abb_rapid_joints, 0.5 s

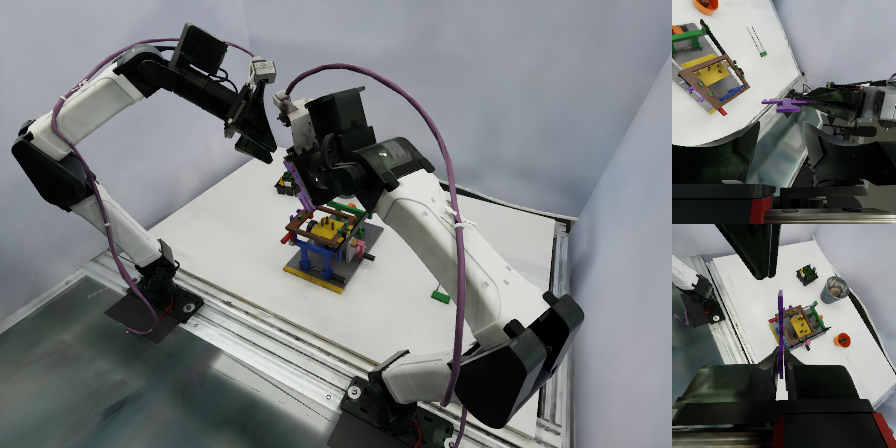R joints 63 59 80 -48 5 -10, 153 -50 345, 47 76 -45, 88 -44 18, 6. L joints -35 72 99 -61 30 -32, 182 58 385, 30 -81 -49, -45 -58 68, 71. Camera -290 -340 692, 68 37 -63, 47 -88 -1
T_ROB_R: MoveAbsJ [62.8,59.5,80.1,-47.6,4.5,-9.9], vmax, fine, tool0;
T_ROB_R: g_MoveTo 6.0;
T_ROB_L: MoveAbsJ [-35.1,72.3,98.8,-61.5,29.6,-31.9], vmax, fine, tool0;
T_ROB_L: g_MoveTo 71.4;

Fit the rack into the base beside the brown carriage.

T_ROB_R: MoveAbsJ [63.5,59.5,78.8,-47.9,6.7,-10.8], vmax, fine, tool0;
T_ROB_R: g_MoveTo 0.0;
T_ROB_L: MoveAbsJ [-35.1,72.3,99.0,-61.7,29.9,-31.8], vmax, fine, tool0;
T_ROB_L: g_MoveTo 72.1;
